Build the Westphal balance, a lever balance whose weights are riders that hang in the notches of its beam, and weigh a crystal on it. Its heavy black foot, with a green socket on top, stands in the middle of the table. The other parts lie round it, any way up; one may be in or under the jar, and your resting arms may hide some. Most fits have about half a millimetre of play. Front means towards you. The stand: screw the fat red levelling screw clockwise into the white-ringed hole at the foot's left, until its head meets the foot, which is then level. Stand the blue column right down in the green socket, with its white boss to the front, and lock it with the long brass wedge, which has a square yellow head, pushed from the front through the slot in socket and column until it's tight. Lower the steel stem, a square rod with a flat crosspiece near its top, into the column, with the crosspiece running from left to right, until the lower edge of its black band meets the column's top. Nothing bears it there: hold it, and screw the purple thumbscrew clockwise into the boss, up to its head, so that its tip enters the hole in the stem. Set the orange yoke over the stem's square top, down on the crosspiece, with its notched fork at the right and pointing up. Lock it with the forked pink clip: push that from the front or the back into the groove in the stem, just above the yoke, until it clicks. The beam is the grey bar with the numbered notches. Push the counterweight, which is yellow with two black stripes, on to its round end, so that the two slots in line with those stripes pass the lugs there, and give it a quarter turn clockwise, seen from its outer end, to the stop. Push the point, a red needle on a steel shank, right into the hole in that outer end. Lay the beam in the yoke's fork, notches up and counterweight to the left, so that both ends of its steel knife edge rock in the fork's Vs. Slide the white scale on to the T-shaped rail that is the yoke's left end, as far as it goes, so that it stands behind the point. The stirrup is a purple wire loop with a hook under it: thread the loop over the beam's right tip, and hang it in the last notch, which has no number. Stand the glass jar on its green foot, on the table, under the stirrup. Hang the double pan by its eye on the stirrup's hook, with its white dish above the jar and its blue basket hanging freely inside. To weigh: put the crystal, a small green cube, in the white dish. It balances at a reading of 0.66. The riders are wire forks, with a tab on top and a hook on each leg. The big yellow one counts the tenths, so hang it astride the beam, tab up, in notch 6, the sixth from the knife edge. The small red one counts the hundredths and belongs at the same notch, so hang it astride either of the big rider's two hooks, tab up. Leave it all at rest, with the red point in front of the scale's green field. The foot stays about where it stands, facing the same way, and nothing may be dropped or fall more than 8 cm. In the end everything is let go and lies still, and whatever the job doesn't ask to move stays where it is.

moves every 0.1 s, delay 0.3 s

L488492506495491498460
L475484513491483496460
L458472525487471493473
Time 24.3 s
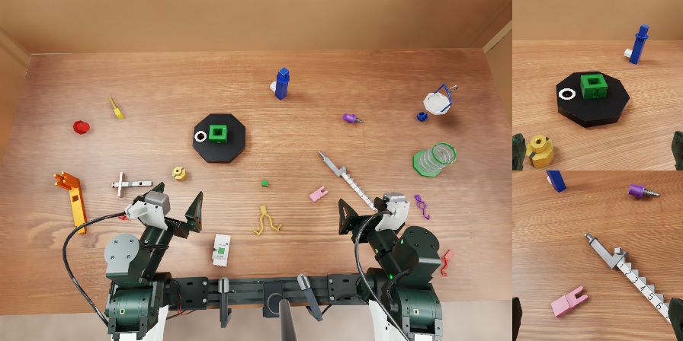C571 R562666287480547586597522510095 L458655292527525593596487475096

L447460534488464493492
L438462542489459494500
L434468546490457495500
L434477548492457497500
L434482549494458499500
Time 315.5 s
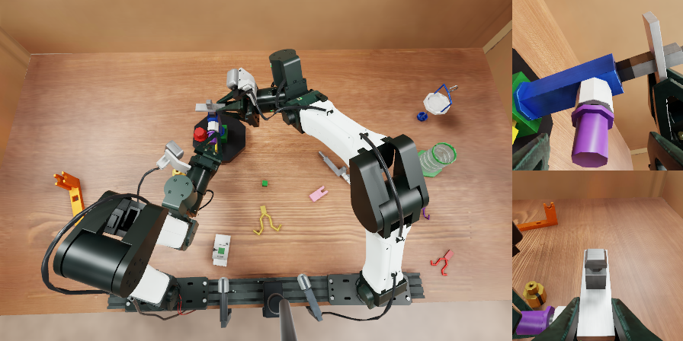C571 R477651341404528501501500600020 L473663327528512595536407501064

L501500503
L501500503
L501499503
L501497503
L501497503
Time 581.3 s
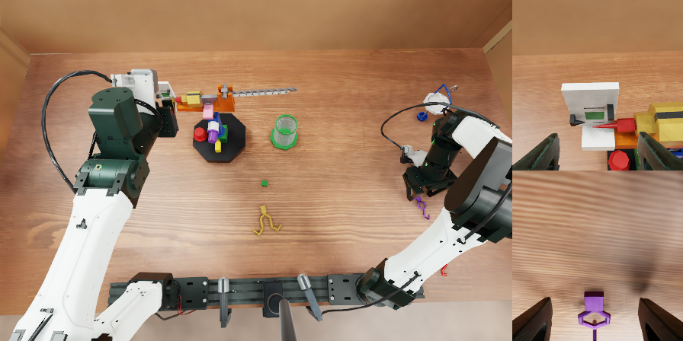C571 R615694296509590457598500520046 L449632336501551586600499499051

R499499500500500500490
R500499500500500500490
R500499500500500500490
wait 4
R499485501 L515492500503508504500
R498471501501500501490 L530484500505517508500
R483458513509494508490 L552479498510529514500
R471448530520489514490 L568474497516539518500
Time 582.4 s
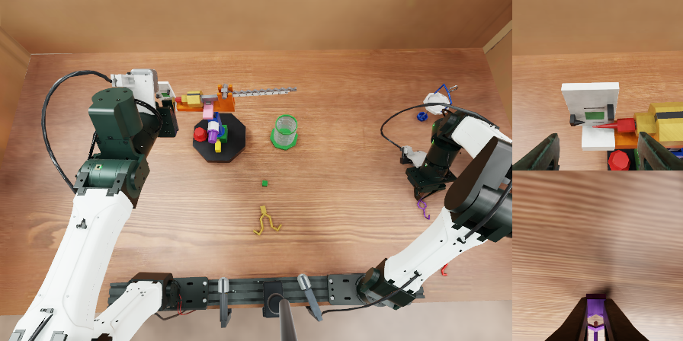C571 R615694295508589456598501520011 L449632336501551586600500499051

R454443541529485522490 L578478492520545520500
R441444547533481527490 L580489485522547522500
R431448547533479532490 L579509477523546523500
R427448546532477534490 L577525472523545523500
R426446546533477535490 L565534471520539521500
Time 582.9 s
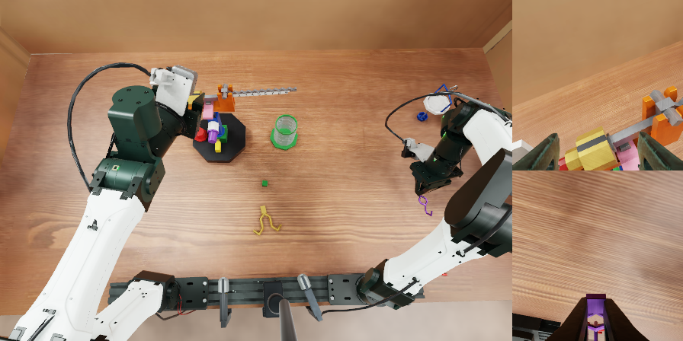C571 R608681297499594465595512529011 L470624337527538588591520464051

R425443546534477535490 L554539473517533518500
R424440545535477536490 L534532480510522513500
R423438543535477537490 L519522486504513508500
R422436541535477537490 L509512491502507504500
R422434539535477537490 L506508493500504502500
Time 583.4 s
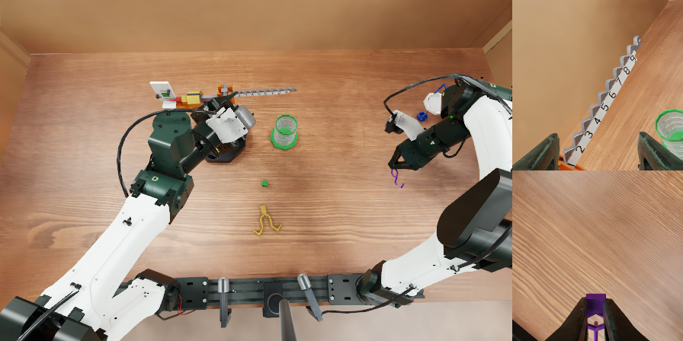C571 R584666312466594492574532559011 L496629330561523576557554438051

R423434538534477538490 L505510494499504502500
R423435536532477539490 L504510494498503502500
R424438535530477539490 L504510494498503502500
R425438532529477539490 L504510494498503501500
R433441527527480536490 L504509494498503501500
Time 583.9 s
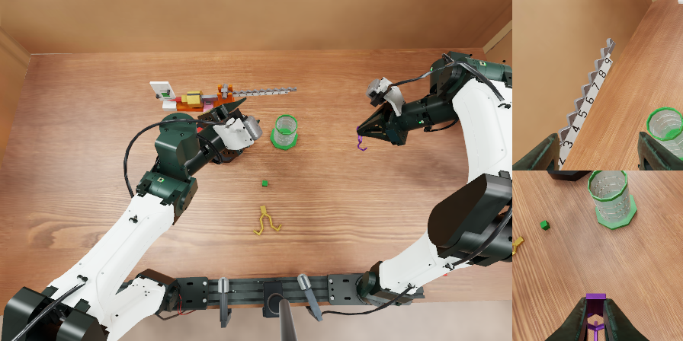C571 R559648327431572510540526588011 L498631328564522573551559437051

R442444523525482533490 L504510494498503501500
R462457513517488525490 L504510495498503501500
R477468505511493517490 L504510495498503501500
R487477501507497511490 L504510495498503501500
R490480500505498508490 L504510495498502501500
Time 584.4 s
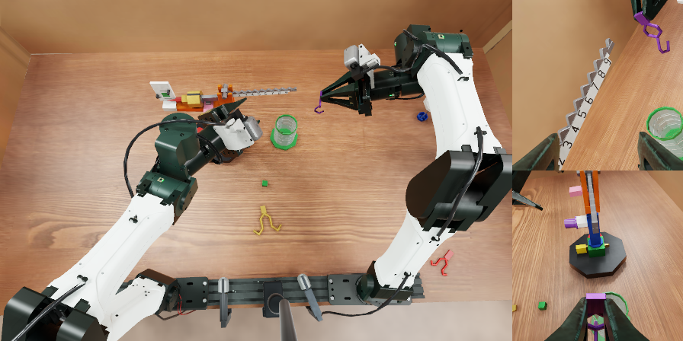C571 R535633339408539505508507599011 L498631328564522573551559437051

R491482499503498507490 L504510495498502501500
R491483499503498506490 L503509495498502501500
R491483500503498506490 L502508496
R491485499503499506490 L502508496
R491486500502499506490 L502508496
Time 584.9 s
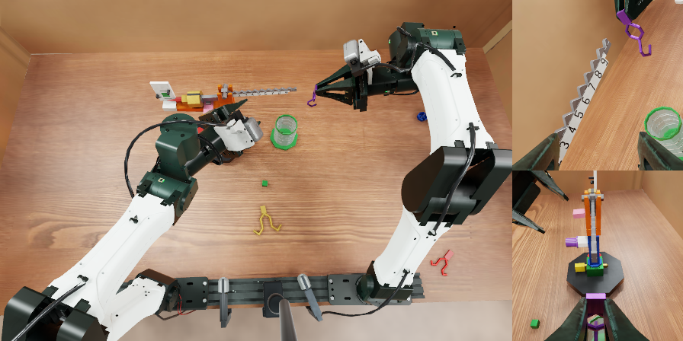C571 R533630340405532504505502600011 L499632328565523573550559437051

R491486498501499505490 L502508496
R491486496500499505490 L502506497
R491486496500498505490 L502504498
R491486496500498505490 L502502499
R491486498501498505490 L501502499
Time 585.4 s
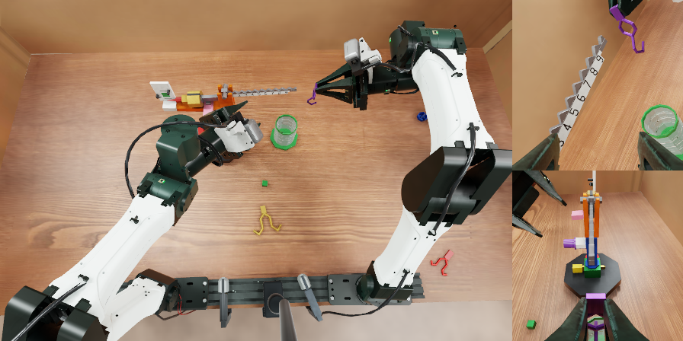C571 R533630341405531505505500600011 L499633327565524572549559436051

R491486499502499505490 L501502499
R491486499503499505490 L501502499
R491487498501499505490 L501502500
R491487496500498505490
R491486496500498505490
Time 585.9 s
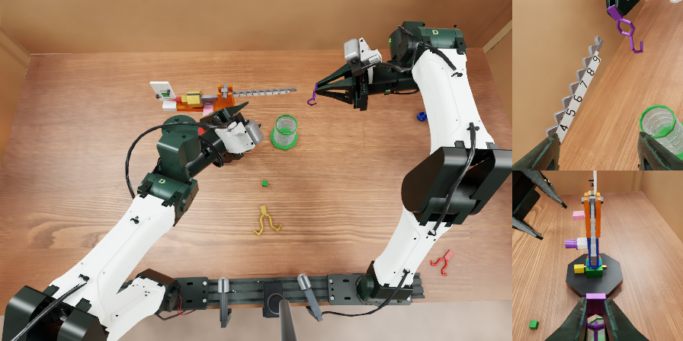C571 R533629340405531505505501600011 L499633327566524572549559436051

R491486497501498505490
R491487498502499505490
R491486498502499505490
R491487497501498505490
R491486496500498505490
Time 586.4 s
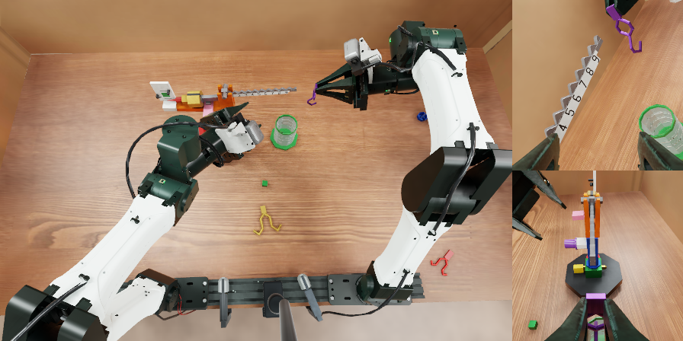C571 R533629340405531505505501600011 L499633327566524571549559435051

R491486497501498505490
R491486498502499505490
R491486498502499505490
R491486497501499505490
R491486496500498505490
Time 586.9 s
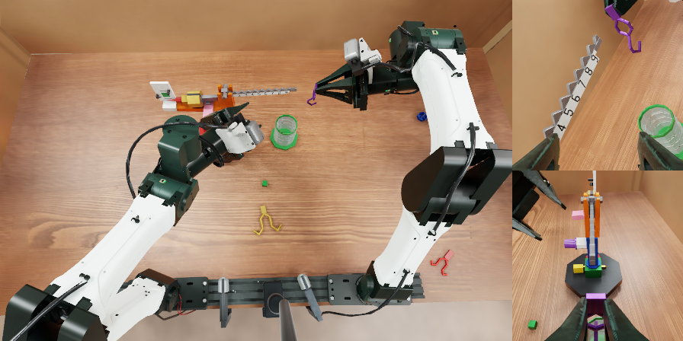C571 R533630340405531505505501600011 L499634327566524571549559435051

R491486495500498505490
R491486497501498505490
R491486498502498505490
R493488498502499504490
R495491499501499503490
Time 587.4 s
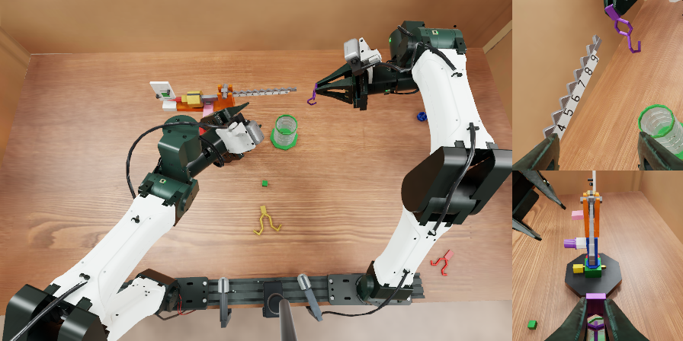C571 R533630341405531505505501600011 L499634327566524571549559435051

R496494499
R497496500501500502490
R497495500
R496495498
R495494498
R495493498
R495493498
R495492498
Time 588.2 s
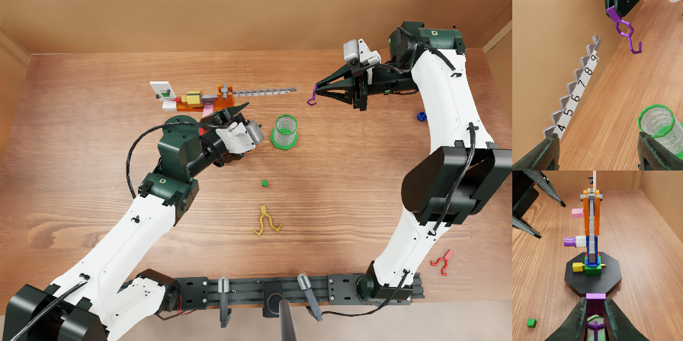C571 R533630340405532505505501600011 L499634327566524571549559435051

R495492498
R495492498
R495492498
R495492498
R496493498
R497493498
R497493498
R496492498
R496492498
R496492498
R497492498
R497492498
R496492498
R496492498
R496492498
R497492498
R497492498
R496492498
R496492498
R495490498500499503490
R493487497500499504490
R492485498502499505490
R491482498502498506490
R491482497501498506490
R491483498502499505490
R492486499503499505490
R492487498502499505490
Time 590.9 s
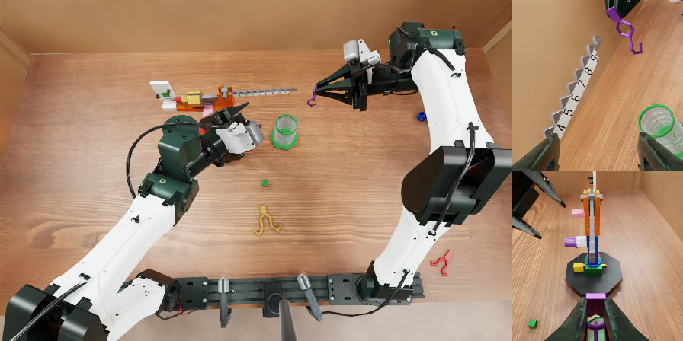C571 R533630340405531504505502600011 L499634327566524571549559435051

R492487497501498505490
R492488496501498504490
R492488497502498504490
R492488498502499504490
R492488498502499504490
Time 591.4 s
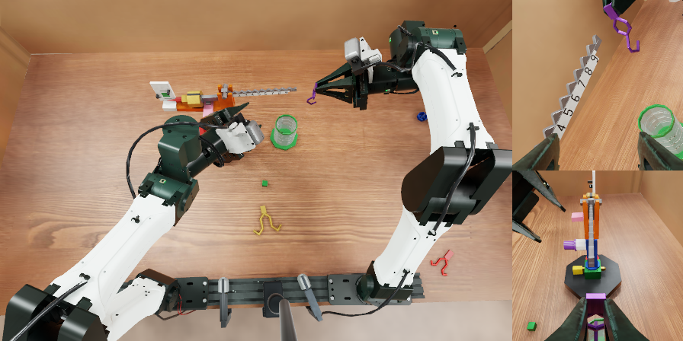C571 R533629341405530505505501600011 L499634327566524571549559435051

R492488497501498504490
R492488496501498504490
R492488497502498504490
R492488498502498504490
R492488498502498504490
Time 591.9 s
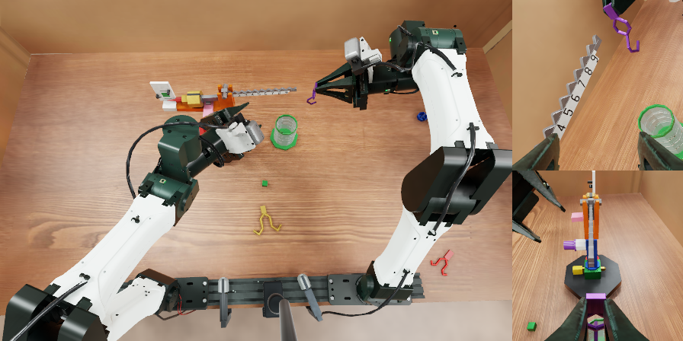C571 R533629341405530505505501600011 L499634327566524571549559435051

R492488498502499504490
R492488499502499504490
R492488498501498504490
R492488496501498504490
R492488498502498504490
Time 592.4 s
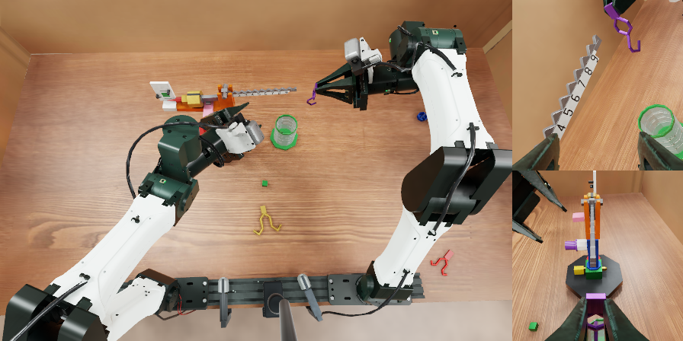C571 R533629340405530505505501600011 L499634327566524571549559435051

R492488499503499504490
R492488499503499504490
R492488497501498504490
R492488495500498504490
R492488497501498504490
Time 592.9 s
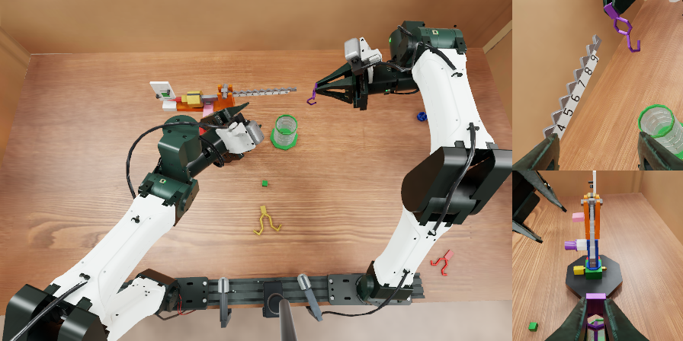C571 R533629341405530505505501600011 L499634327566524571549559435051

R492488498502498504490
R492488498503498504490
R492488499503498504490
R492488499503499504490
R492488499502499504490
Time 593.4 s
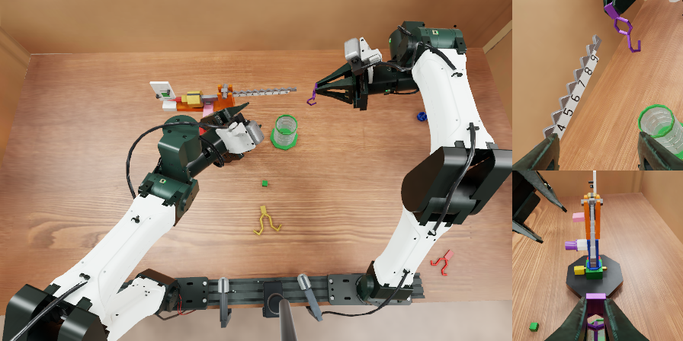C571 R533629340405530504505502600011 L499634327566524571549559435051

R492488497501499504490
R492488496500498504490
R492488496501498504490
R492488497502498504490
R492488498502498504490
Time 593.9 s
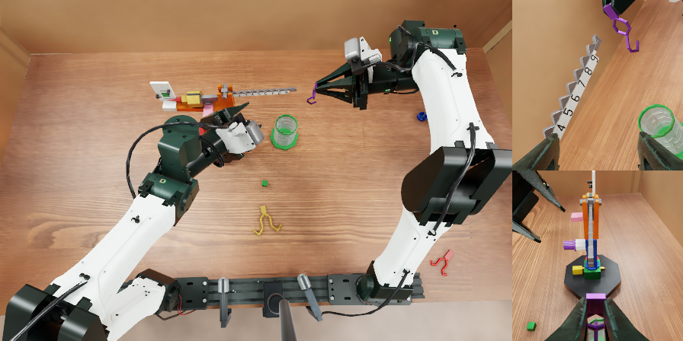C571 R533629341405530505505501600011 L499634327566524571549559435051

R492488498502498504490
R492488498502498504490
R492488499503499504490
R492488499503499504490
R492488497501498504490
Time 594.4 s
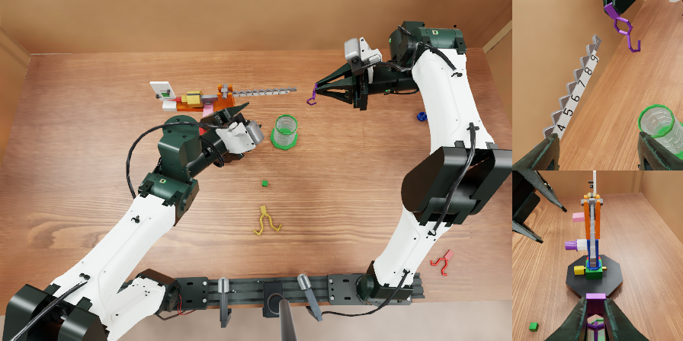C571 R533629340405530504505502600011 L499634327566524571549559435051

R492488495500498504490
R492488497501498504490
R492488499503498504490
R492488499503498504490
R492488499502499504490
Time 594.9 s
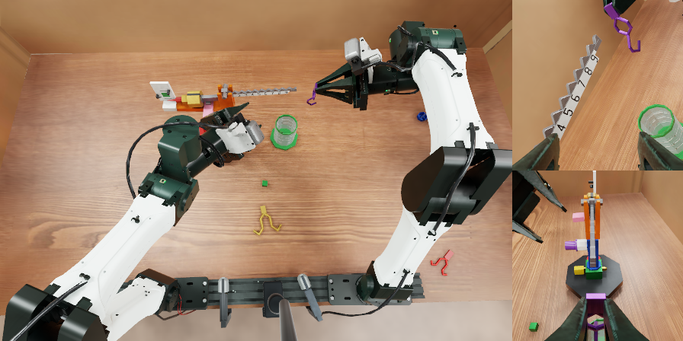C571 R533629340405530504505502600011 L499634327566524571549559435051

R492488499502499504490
R492488498501498504490
R492488497501498504490
R492488498502498504490
R492488499503499504490
R492488499503499504490
R492488498501498504490
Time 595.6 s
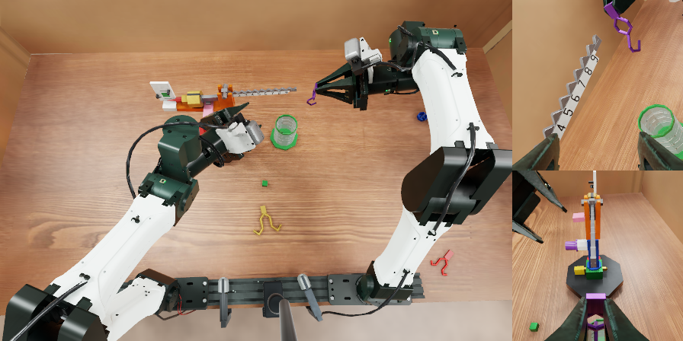C571 R533629340405530504505502600011 L499634327566524571549559435051

R492488496500498504490
R492488497502498504490
R492488499503498504490
R494491499502499503490
R495493499
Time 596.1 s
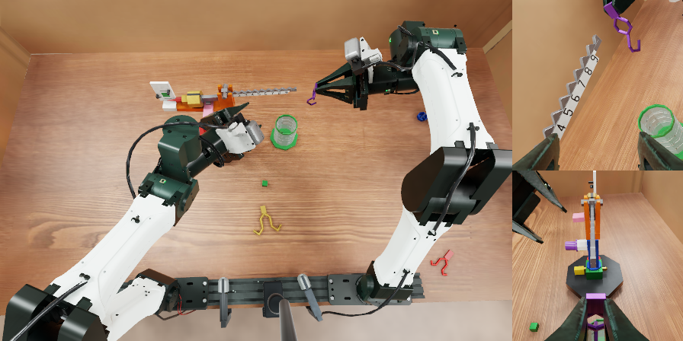C571 R533629340405530504505502600011 L499634327566524571549559435051

R497496499500499502490
R497496499
R497496500
R497496500
R497496500
R497496500
R497496500
R497496500
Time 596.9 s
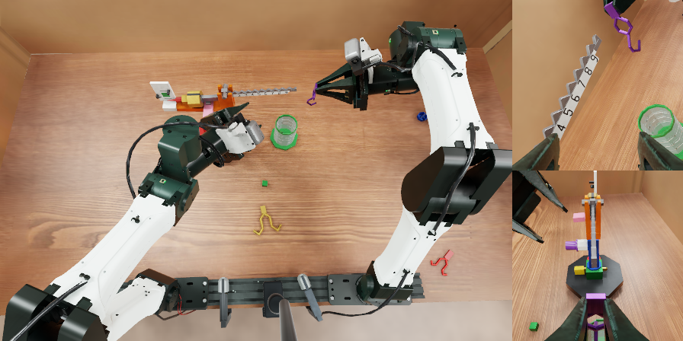C571 R533629340405530504505502600011 L499634327566524571549559435051

R497496500
R497496500
R497496500
R497496500
R497496500
R497496500
R497496501
R497495501
R497494501
R497494500
R497494500
R497495500
